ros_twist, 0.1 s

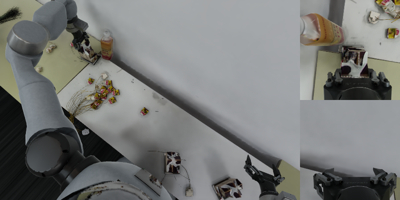R 426 -336 172, 78 22 -58, 27 -96 0, 102. L 423 722 83, 0 0 -100, -99 -15 0, 59. Camera 103 9 1001, 29 22 -93, 60 -80 0

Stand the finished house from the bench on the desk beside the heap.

right_twist: {linear: {x: 0.000, y: 0.000, z: 0.000}, angular: {x: 0.00, y: 0.00, z: 0.00}}
right_gripper: {position: 0.102}
left_twist: {linear: {x: 0.000, y: -0.003, z: -0.004}, angular: {x: -0.02, y: 0.04, z: -0.01}}
left_gripper: {position: 0.019}
